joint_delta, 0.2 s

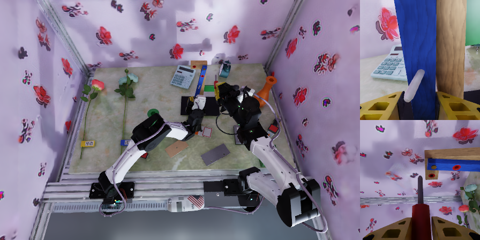R joints 17 53 36 19 -10 91, 330 -174 321, 89 45 3, 2 3 -100, 16. L joints -55 144 86 53 -51 7, 453 -102 79, 100 -6 -5, -7 -98 -19, 28. Camera -188 -22 942, 51 1 -86, -2 -100 -2

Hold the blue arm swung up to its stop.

R500500500500500500484 L518454471523517564499
